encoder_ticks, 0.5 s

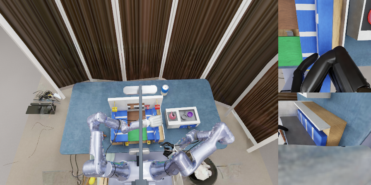R joints 42 -46 16 -127 108 26 -13, 179 -192 125, 73 43 -53, -53 -13 -84, 27, tips -18 94 121, -33 117 144, -31 77 88, -46 80 76, -61 81 63. L joints -90 -85 -12 -96 53 32 58, 337 -136 179, 1 -8 -100, 4 -100 8, 25, tips 18 93 114, 41 117 138, 32 81 73, 48 82 65, 64 82 55. Camera -92 9 1389, 51 -2 -86, -3 -100 0
2521,1520,2225,605,3280,2349,1897,27,-18,94,121,-33,117,144,-31,77,88,-46,80,76,-61,81,63,1028,1084,1912,955,2656,2409,2711,25,18,93,114,41,117,138,32,81,73,48,82,65,64,82,55

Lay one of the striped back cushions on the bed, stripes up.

2500,1565,2305,674,3349,2492,1663,35,-18,94,121,-33,117,144,-31,77,88,-46,80,76,-61,81,63,884,1209,2016,824,2435,2371,2792,0,18,93,114,41,116,138,32,81,73,48,82,65,64,82,55
